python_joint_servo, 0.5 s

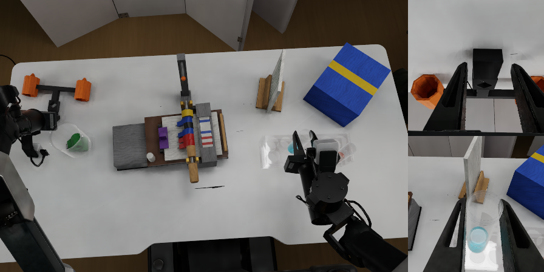R joints 31 90 -37 -32 -30 10, 358 -210 213, 96 -1 -27, -1 -100 0, 29. L joints 18 144 -111 32 -12 -158, 521 463 20, 49 -7 -87, 13 99 0, 46. Camera 159 29 895, 30 -2 -95, -6 -100 0
right.servo_j([0.538, 1.567, -0.644, -0.564, -0.531, 0.183])
right.gripper.move(0.029)
left.servo_j([0.307, 2.514, -1.935, 0.555, -0.204, -2.749])
left.gripper.move(0.046)

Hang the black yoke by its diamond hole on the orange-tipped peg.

right.gripper.move(0.010)
left.servo_j([0.303, 2.518, -1.938, 0.558, -0.204, -2.745])
left.gripper.move(0.047)
